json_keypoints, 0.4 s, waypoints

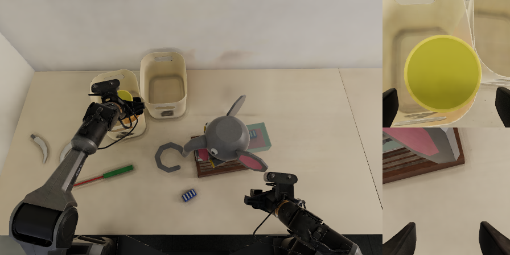R 156 -200 145, 47 14 -87, -3 -98 -17, 57. L 424 241 214, 58 6 -81, 17 -98 5, 92. Camera 21 8 915, 42 1 -91, 0 -100 -1
{"right": {"points": [99.6, -217.1, 249.6, 157.4, -162.3, 151.8, 155.1, -238.5, 138.4]}, "left": {"points": [353.8, 234.0, 311.1, 433.0, 186.1, 216.6, 414.3, 295.9, 211.0]}}

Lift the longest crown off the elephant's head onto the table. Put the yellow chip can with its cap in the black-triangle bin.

{"right": {"points": [99.6, -217.1, 249.6, 157.4, -162.8, 151.8, 155.1, -238.1, 138.5]}, "left": {"points": [349.4, 275.5, 335.0, 423.6, 224.9, 237.7, 404.0, 334.9, 230.0]}}
